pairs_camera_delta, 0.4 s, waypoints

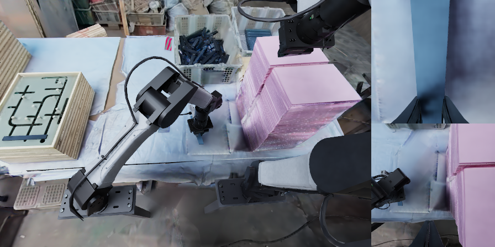R 240 -179 427, -6 6 100, 100 -4 7, 0. L 62 50 819, -1 58 81, 97 -18 14, 21. Camera 768, 4 -51 -86

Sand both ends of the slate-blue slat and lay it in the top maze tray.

R: position x=-41 y=+16 z=+50 rotation rx=+0.1 ry=-6.7 rz=-8.6 | L: position x=-29 y=-37 z=-37 rotation rx=-4.3 ry=+20.0 rz=+4.6 grip=-21
